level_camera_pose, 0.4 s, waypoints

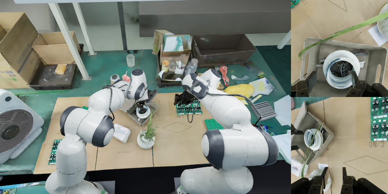R 222 970 597, -42 91 1, 91 42 -2, 30. L 1 1068 650, 12 99 -4, -55 3 -83, 70. Camera 1210, 0 83 56, 100 0 0
R555742399458591501591542498030 L500767413512599496445503417070

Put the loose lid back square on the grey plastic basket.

L482764377539592496481504402070
